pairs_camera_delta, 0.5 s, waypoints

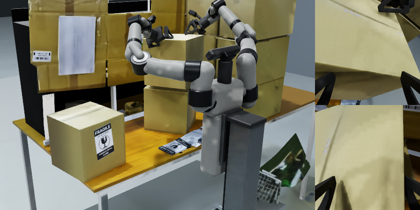R 174 -393 2089, -79 57 23, 33 8 94, 90. L 39 -333 1920, 65 16 75, 75 -31 -58, 89. Camera 885, 0 -94 -34

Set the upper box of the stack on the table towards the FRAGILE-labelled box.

R: position x=-28 y=+2 z=-71 rotation rx=-0.5 ry=-16.5 rz=+4.4 grip=-1 | L: position x=-27 y=+0 z=-55 rotation rx=-4.1 ry=-3.8 rz=+1.7 grip=-1
